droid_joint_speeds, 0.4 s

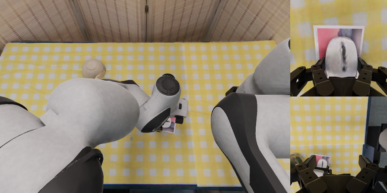R joints -1 -40 1 -154 0 113 44, 325 -249 294, -3 -1 -100, -100 -1 3, 85. L joints -28 26 -9 -131 10 155 9, 416 -70 17, -1 1 -100, -99 14 1, 60. Camera 161 -15 851, 40 1 -92, 2 -100 0

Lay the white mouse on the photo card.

[0.00, 0.00, 0.00, 0.00, 0.00, 0.00, 0.00, 0.00, 0.00, 0.00, 0.00, 0.00, -0.01, 0.00, 0.01, 0.63]
